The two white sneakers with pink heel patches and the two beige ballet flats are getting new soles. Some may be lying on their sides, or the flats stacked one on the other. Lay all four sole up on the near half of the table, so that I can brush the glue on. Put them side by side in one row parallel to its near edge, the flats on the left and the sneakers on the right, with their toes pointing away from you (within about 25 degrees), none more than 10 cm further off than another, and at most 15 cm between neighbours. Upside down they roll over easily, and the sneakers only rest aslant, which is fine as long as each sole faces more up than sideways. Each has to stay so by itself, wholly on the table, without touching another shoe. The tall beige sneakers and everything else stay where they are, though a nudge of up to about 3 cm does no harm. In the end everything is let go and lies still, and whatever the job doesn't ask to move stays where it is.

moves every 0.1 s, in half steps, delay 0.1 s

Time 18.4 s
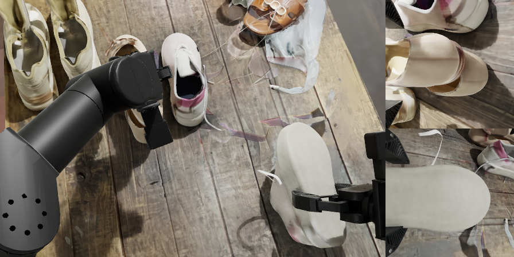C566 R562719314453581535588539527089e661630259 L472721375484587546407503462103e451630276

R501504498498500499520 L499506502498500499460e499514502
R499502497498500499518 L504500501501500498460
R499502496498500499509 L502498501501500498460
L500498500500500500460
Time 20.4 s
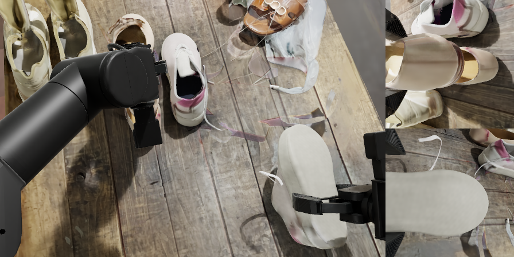C566 R562720314454581535588539527108e661630259 L474703373486584553402498479073e446620271

R516474488 L539480458518556522490
R533448483503500499468 L539484458518556522490
R544428474501500498468 L540484458518556522490
R533422487504492501473 L539484458516556522490
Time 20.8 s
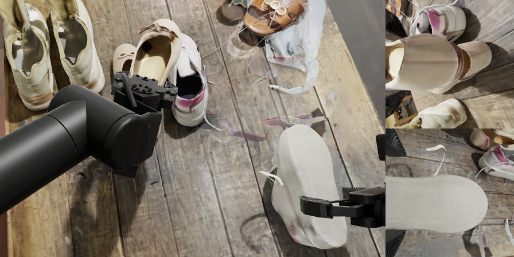C566 R565712310452581533587540527097e660616254 L482699364499574568405478522073e437613262

R512426502505482506488 L539482458518556522490
R480432525505470512500 L535484456518556522490
R453434544505460516500 L537486455516556522490
R435444553505456518500 L537484457516554522490
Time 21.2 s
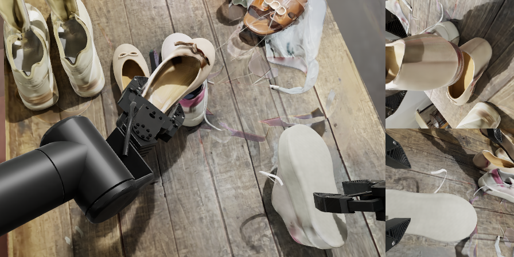C566 R564699309442578524579546542077e657605248 L489696355516566573426458554073e431609255

R430454549505456518500 L539484458518556522490
R453470536504474514500 L523490474511532512490
R458476533502478513500 L520492471509532511490
R467484519499480508500 L518490483508524509490
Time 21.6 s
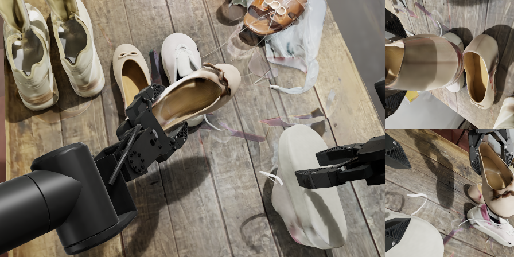C566 R553690317429570510560552561077e657618262 L495694348532562572453444568073e428607250

R451478531500470513500e442434565 L521492473510532514490
R437472539502458515500 L532486464517548520490
R431470547502452513500 L535486455516554522490
R434476542500456513500 L533486456516556522490
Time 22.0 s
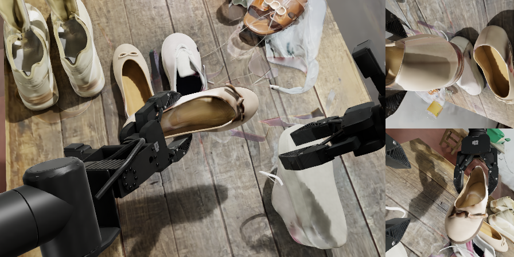C566 R541683323421561491536557574077e646609274 L501691342544560567481433572073e426606246

R439480540502462513500 L535486456518556522490
R457488528501474509500 L527488462515548519490
R471492520501482504500 L525488468513544519490
R486498510501492503500 L517490480510530514490
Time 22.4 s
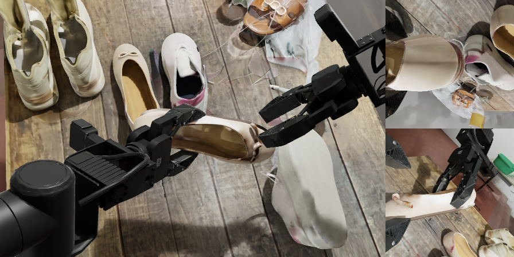C566 R531678330421554472513559580077e630604287 L508689333559561554519425564073e425604242

R494502506 L511494487506520508490
L505498491503510503490
hold
hold
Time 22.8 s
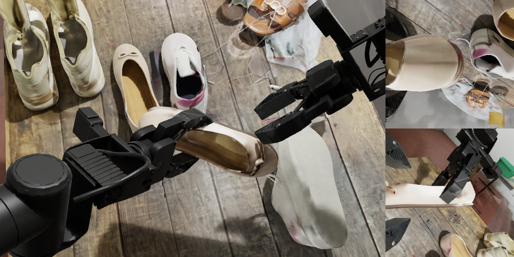C566 R530678331421554471511559580077e628604289 L509688331562562549530424558073e425603242

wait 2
R489508494
R476516490
R451532476498500499500
R434546471
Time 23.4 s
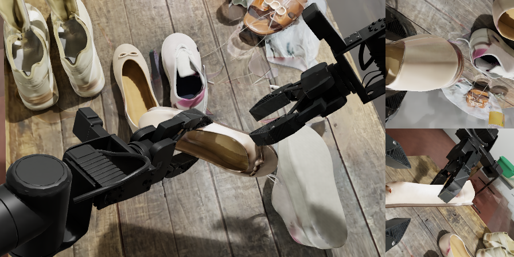C566 R526680330421554472511558581077e626605291 L509688331562562549530424558073e425603242

R433548466497498497500
R442544471
R457530478
R470524482
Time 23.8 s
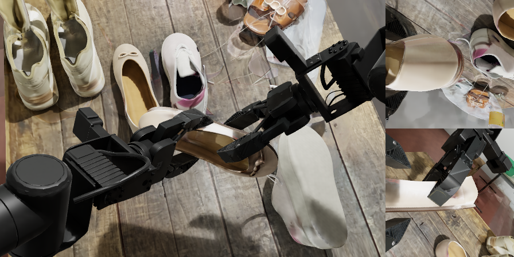C566 R514688326421555472512558580077e620607295 L510688331562562549530424557073e425603242

R484510491497500501460e498512508
R495504494497500501460e503510503
R503500499500500500460
R502500501500500500460
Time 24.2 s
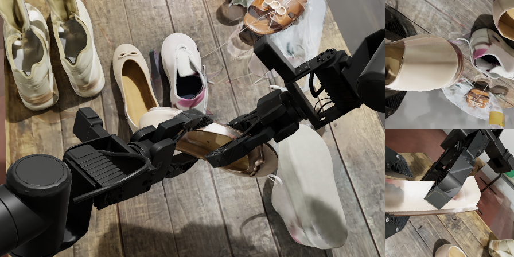C566 R511690324421554471511559580048e618608297 L510688331562562549530424558073e425603242

R501498498500500500460
R501498498500500500460
R501498498500500500460 L499500502500500500530
L499498502500500500530
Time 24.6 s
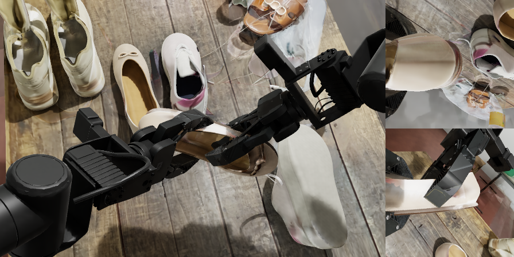C566 R511691324421555471512559580045e618608297 L510688330562562549530424558074e425603242

L489490494500500500527
L480480483500500500513
L462464469
L450450459
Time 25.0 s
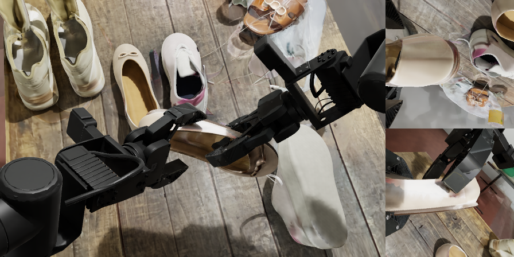C566 R511690324421555471511559580045e619608297 L507685328562562549531424557102e423603237

R499498502507498504490 L451438462495490496500
R499496504515494507490 L458434466489482494500
R497494503531488514490 L479432474480470490500
R495490503543482522490 L490432484474458483500
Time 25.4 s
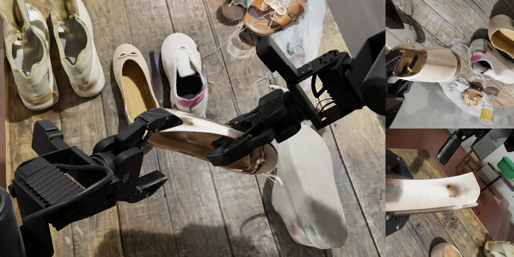C566 R511690325420554473507551585045e621609296 L498673321559563550522428566102e418601222

R496486501550478526490 L504436489471456485500
R497490503556476528490 L511440493471456485500
R497490503557476531490 L514442494469456484500
R497492501555476530490 L514446496469454484500
